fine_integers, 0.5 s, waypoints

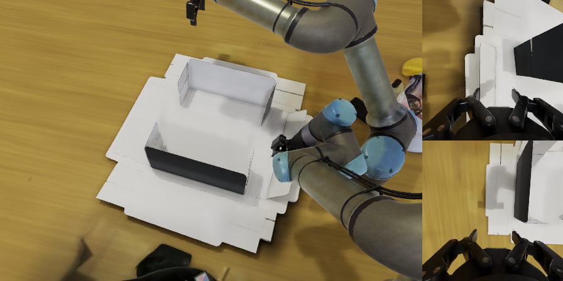R 731 -516 252, 0 0 -100, -14 99 0, 87. L 251 -191 82, 30 4 -95, 94 13 31, 80. Camera 236 407 1070, 23 -48 -85, -90 -43 0
73058,-51602,25223,-2199,31326,-67,8745,25077,-19141,8185,19175,22015,3477,8042

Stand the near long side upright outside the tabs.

73070,-51603,25233,-2209,31321,-72,8756,24558,-19199,8246,19182,21965,3484,3483
